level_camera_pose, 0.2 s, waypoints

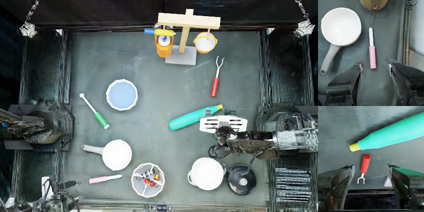R 191 753 67, 0 89 46, -100 -1 3, 51. L -288 710 -207, 59 80 10, 18 -1 -98, 36. Camera 843, -3 99 11, 100 3 0
R548688267500589546400499503051 L428677198559580510518499402036

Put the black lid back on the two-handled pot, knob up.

R546686256495591540400497494052
